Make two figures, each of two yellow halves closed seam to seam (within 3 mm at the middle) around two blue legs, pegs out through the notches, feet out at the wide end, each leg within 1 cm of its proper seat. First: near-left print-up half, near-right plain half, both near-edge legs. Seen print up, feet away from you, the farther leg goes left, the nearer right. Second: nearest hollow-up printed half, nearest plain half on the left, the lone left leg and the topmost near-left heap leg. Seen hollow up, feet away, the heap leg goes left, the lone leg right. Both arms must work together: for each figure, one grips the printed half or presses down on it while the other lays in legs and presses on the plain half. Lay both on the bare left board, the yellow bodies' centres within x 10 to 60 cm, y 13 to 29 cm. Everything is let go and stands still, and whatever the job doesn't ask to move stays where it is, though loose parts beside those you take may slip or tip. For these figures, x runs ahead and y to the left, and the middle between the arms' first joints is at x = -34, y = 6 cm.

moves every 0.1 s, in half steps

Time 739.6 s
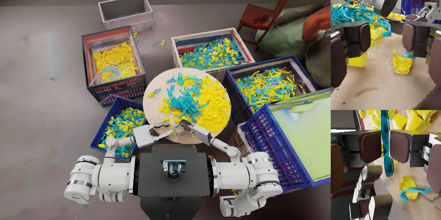C563 R529825391430537561529593476012e613800244 L509825380593509535535501406055e408805262

hold
hold
hold
hold
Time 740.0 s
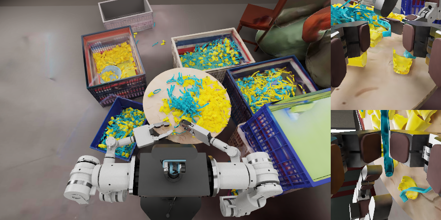C563 R529825391430537561529593476012e613800244 L509825380593509535535501406057e408805262

hold
hold
hold
hold
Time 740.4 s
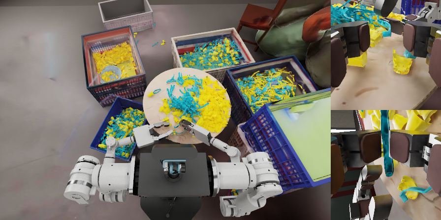C563 R529825391430537561529593476012e613800244 L509825380593509535535501406056e408805262

hold
hold
hold
hold
